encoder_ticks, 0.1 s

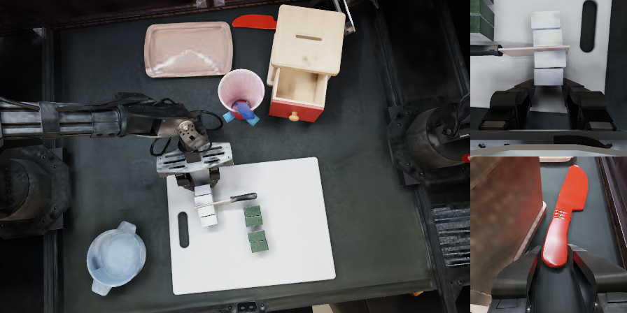R joints -84 35 23 74 67 -145, 353 -232 13, -11 88 -47, 99 12 -1, 30. L joints 8 21 17 -30 57 -67, -35 68 34, -42 -2 -91, -5 100 0, 35. Camera -111 -7 714, 19 -1 -98, -12 -99 -1
1095,2448,2313,2895,2808,401,30,2142,2290,2244,1706,2692,1286,35

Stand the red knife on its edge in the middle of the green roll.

1094,2448,2314,2896,2804,396,0,2142,2290,2244,1706,2692,1286,50
